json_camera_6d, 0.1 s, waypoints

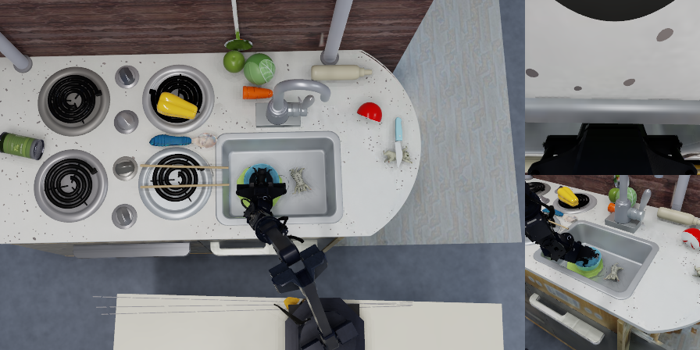R -3 10 1366, 0 -46 89, -100 3 1, 21. Camera 1321, -1 -19 -98
{"arm": {"position": [-0.003, 0.010, 1.366], "rotation": [0.032, 0.888, 0.458, -0.999, 0.030, 0.012], "gripper": 0.021}}

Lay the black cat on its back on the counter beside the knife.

{"arm": {"position": [0.014, 0.000, 1.331], "rotation": [-0.268, 0.819, 0.507, -0.961, -0.267, -0.077], "gripper": 0.015}}
